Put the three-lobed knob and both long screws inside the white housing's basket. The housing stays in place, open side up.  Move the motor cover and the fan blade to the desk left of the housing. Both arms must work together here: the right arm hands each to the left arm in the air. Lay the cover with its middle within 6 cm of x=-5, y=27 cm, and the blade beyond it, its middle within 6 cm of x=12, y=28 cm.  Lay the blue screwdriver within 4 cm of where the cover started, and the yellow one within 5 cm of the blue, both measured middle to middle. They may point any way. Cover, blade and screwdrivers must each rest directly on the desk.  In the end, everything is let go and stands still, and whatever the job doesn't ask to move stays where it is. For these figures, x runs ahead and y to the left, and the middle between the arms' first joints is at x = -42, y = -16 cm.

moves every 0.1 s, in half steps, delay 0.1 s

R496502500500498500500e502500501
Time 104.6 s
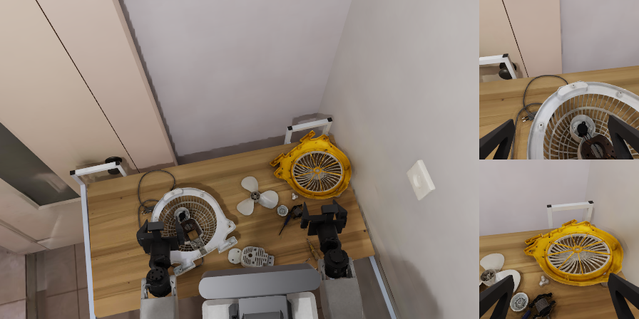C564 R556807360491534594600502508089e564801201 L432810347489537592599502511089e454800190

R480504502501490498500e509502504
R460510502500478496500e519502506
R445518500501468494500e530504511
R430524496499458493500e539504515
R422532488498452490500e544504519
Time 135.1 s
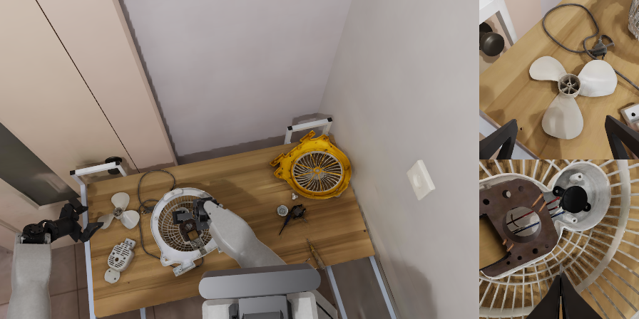C564 R460847361482596520485477596004e543805270 L370835357555566551573491432084e373775229

R500484500500500500510
R500470500
R499438502e516494529
R498416504e518492538
R500420509503500499515
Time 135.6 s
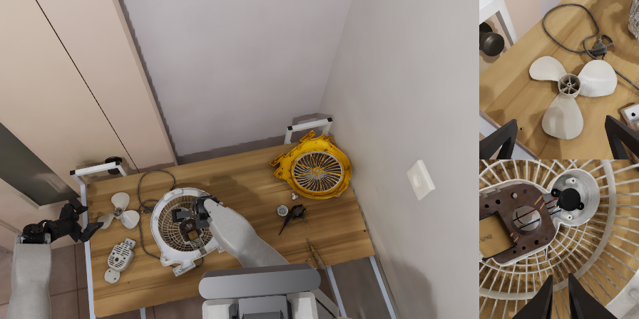C564 R460837359482597518484479596015e544805273 L370835357555566551573491432084e373775229

R502436512504500500515
R500470504502500501509
R503492499
R502506494
R501508494
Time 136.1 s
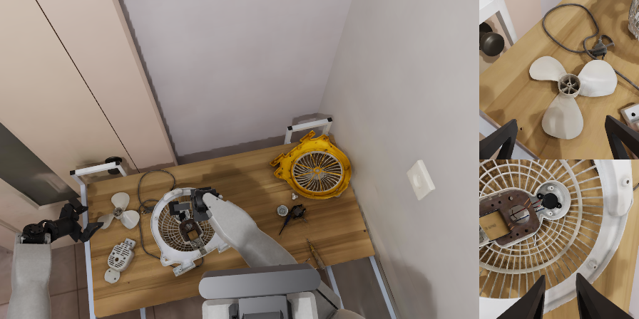C564 R460827362481596521485476596029e545804278 L370835357555566551573491432084e373775229

R500506496
R500506496
R500504496
R499502497
R499502497
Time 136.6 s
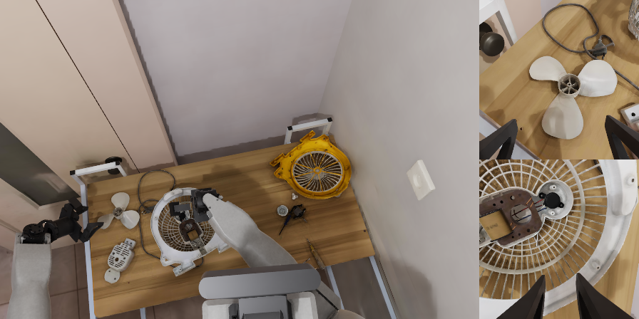C564 R460828362481596521485476596029e545804277 L370835357555566551573491432084e373775229

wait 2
Re500500500
R496500500501500503500e499500497
R490498502501502507500e501502494
R486498503503502514500e501504487
R484498502503502519500e504506482
R483496504504504521500e504508476
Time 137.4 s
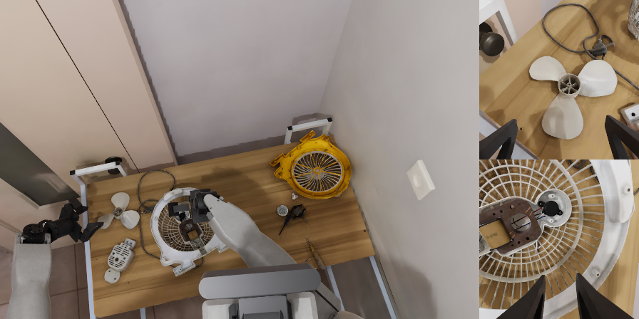C564 R458828362476594522487474596029e546804276 L370835357555566551573491432084e373775229

R481492505505506524500e505508474
R480490506507508529500e505508469
R482486507506512531500e506510466
R486486507505514533500e505510463
R491482511507518534500e507510459
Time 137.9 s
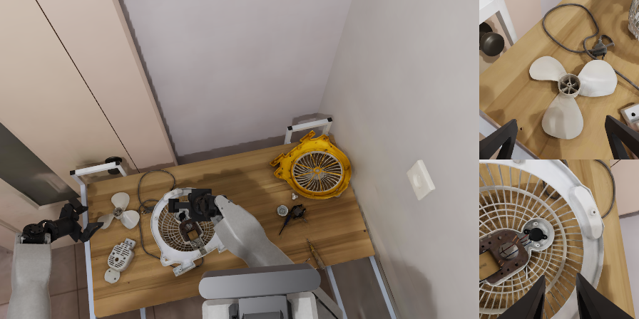C564 R453826364455584530502468595029e546806269 L370835357555566551573491432084e373775229

R497480516506522535500e508510457
R505480518504526537500e508508456
R517478521504530537500e509508454
R529478524504534537500e511508450
R541480522502536536500e510506448
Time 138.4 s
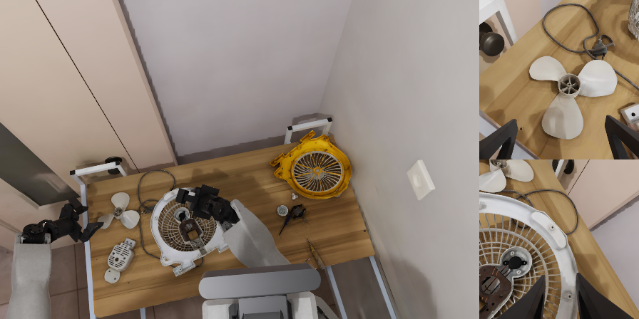C564 R454818371439563549538469587029e548808258 L370835357555566551573491432084e373775229

R551486522499540532500e510506448
R564492523498544530500e510504448
R574496519496546529500e510504448
R587504516494548528500e511502446
R594514510491548525500e512500446
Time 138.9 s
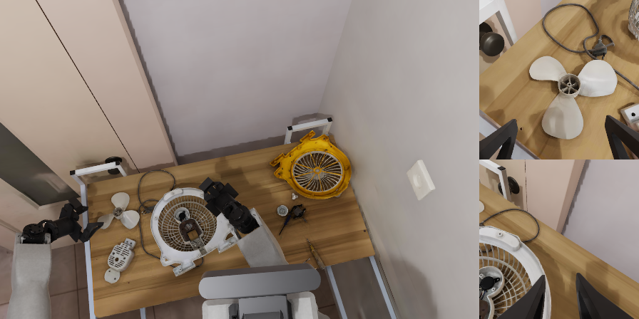C564 R469816378447549569573484567029e550809247 L370835357555566551573491432084e373775229

R600522502488548523500e512500448
R606526496485548520500e512498448
R608532488484548517500e509498449
R605538478483546514500e509496449
R602544470482544512500e510496452
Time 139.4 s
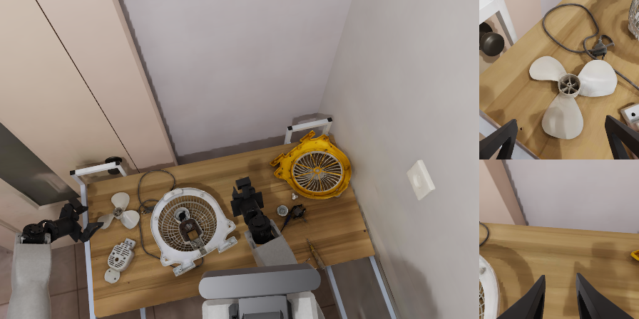C564 R495822378472550582595506530029e552809235 L370835357555566551573491432084e373775229

R599546462481544509500e509494454
R594546458479540508500e509494458
R585542454479536508500e509494460
R580540452478534506500e507494464
R570538450479530504500e508494466
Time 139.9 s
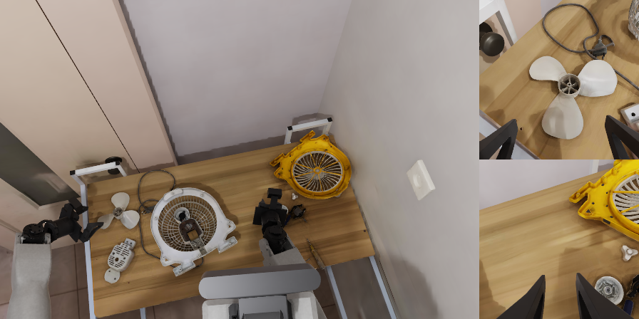C564 R518834369497564577598515491029e554808224 L370835357555566551573491432084e373775229

R560534452481524503500e506494470
R552530455484520502500e507494473
R544524460487518501500e506494476
R531518468488514502500e505496483
R523510477493510501500e503496488
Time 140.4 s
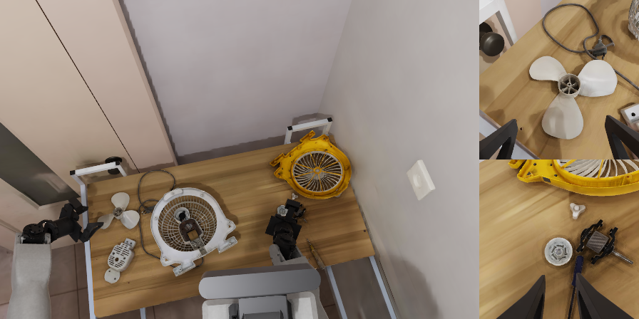C564 R531842358510575565594514470029e555807218 L370835357555566551573491432084e373775229

R516504487496506500500e503498493
R511500496e502500496
R504498500
R504496502
R504496502
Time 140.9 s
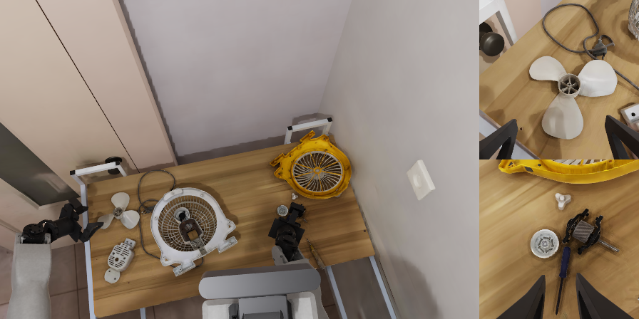C564 R534843355512577562593513466029e555806217 L370835357555566551573491432084e373775229

R502498501
R502498501
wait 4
L516512509496498498478
L534524517495498496478
L556544531492496492483
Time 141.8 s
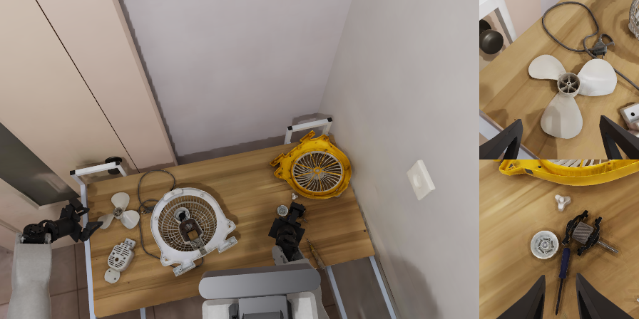C564 R534843355512577563593513466029e555806217 L371836357555567550573489433067e374776229

L569558541493496491500
L557562534496496494500
L539556526
L517536516
L507524509
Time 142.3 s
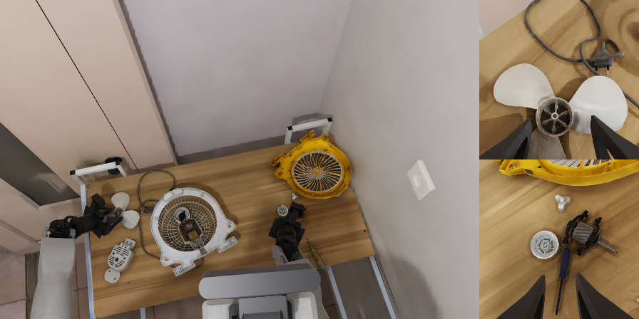C564 R534843355512577563593513466029e555806217 L384849362558566548574482435056e381783236

L502504510
L500498509
L499498506502500501460
L500500504500500500460
L500500504500500500460
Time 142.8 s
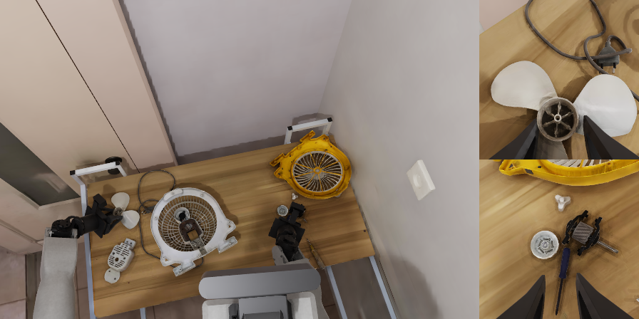C564 R534843355512577563593513466029e555806217 L384851363557567548574483435039e382784237

L500500504502500501465
L501500503500500500465
L502500501500500500465
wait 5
L497496501
L495492502500502500490
L490490502507516505490
L489490506512530507490
L481492509515538511490
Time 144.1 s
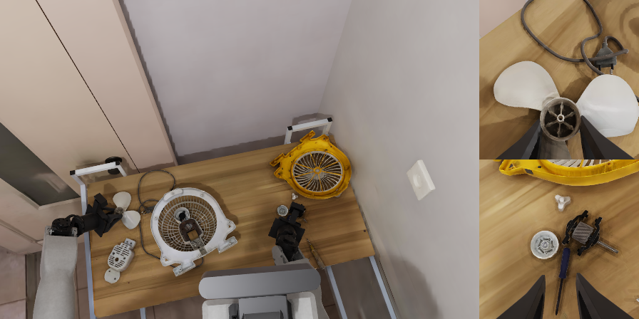C564 R534843355512577563593513466029e555806217 L385851364560566546569486429036e382784239

L472490514519540512490
L476492516515532511490
L482500512509522508490
L491504505505510504490
L496506500
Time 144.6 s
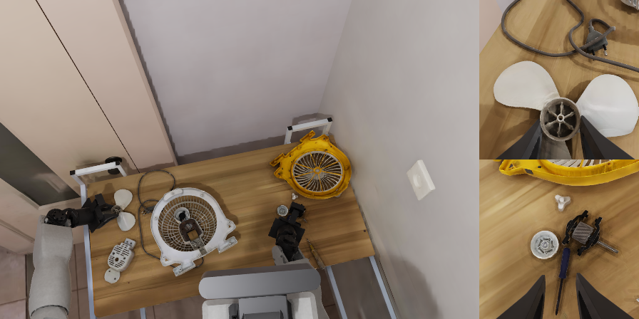C564 R534843355512577563593513466029e555806217 L382850366566566536548500413036e380781249

L498504499
L496504498
hold
hold
hold
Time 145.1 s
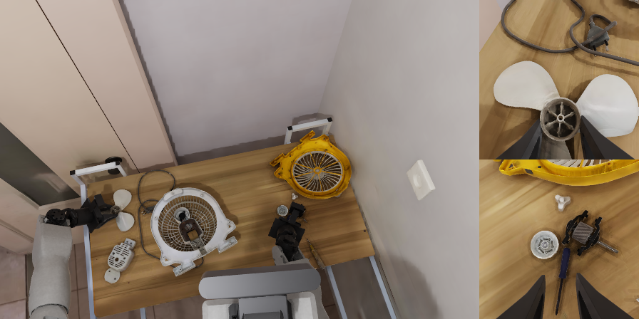C564 R534843355512577563593513466029e555806217 L381851366565567536548500412036e380781249

hold
R503518503 L499500497498500499521
R503536508 L498500499500500500521
R504554511 L500498500500500500520
R506558511e488502508
R503536512e482500507 L498486499
R501520507 L494476498
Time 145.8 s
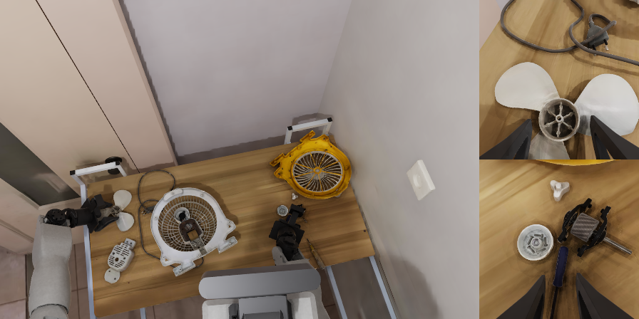C564 R536853357512577562593512466029e556806218 L381851366566567536548500412056e379780249

R489506504 L490444493
R491500505 L479416489
R495500502 L475418487
R496500500 L479434489
R497500501502502501470 L491470490
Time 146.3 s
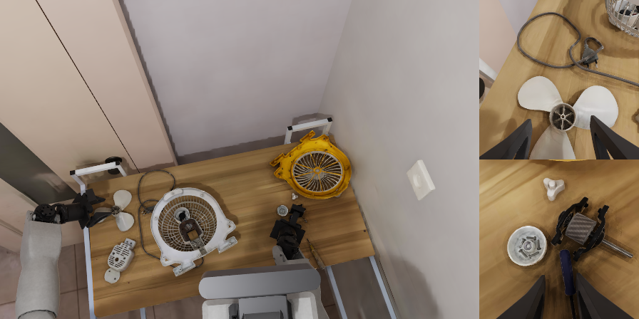C564 R536854357513577562593512466029e555807218 L378835366565566537548501412056e374776245

R497500501502502501470 L500496489
R498500499500500500484 L503506493
R500500500500500500491 L502506494
R502500501500500500491
R500500500500500500491
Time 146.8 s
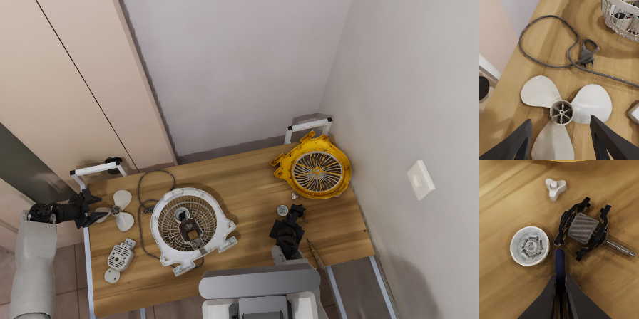C564 R535854357513577563593513465010e554806218 L377833365565567536548501412056e372774243

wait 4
R501496498
R501494498
R499482493
R498468488500498500491
R485458478501488498491
R475462467499480497491
R456476457501466494491e550492470
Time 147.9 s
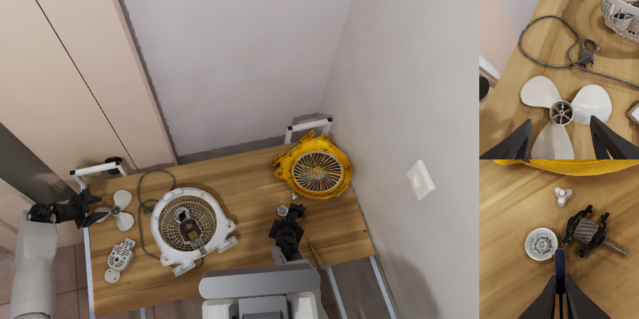C564 R532847355509577563595513470010e556806216 L377833365565567536548501412056e372774243

R449486452501456492491
R443496445500450489491
R438502442498448488491
R436502446501448487491
R435502450503448488491e611492542
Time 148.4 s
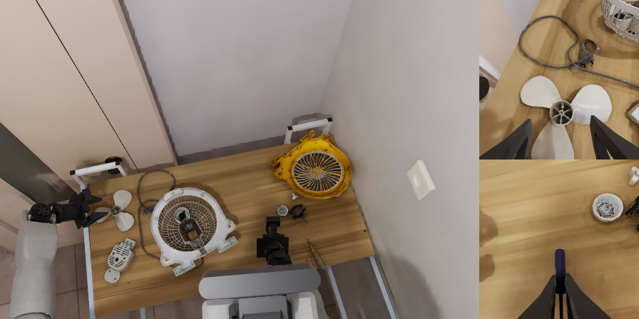C564 R515845342488577562599508510010e573804213 L377833365565567536548501412056e372774243

R444508458502456490491e599494554
R454514469504462491491e584494558
R475524483502476494491
R489534491502488496491
R496530498
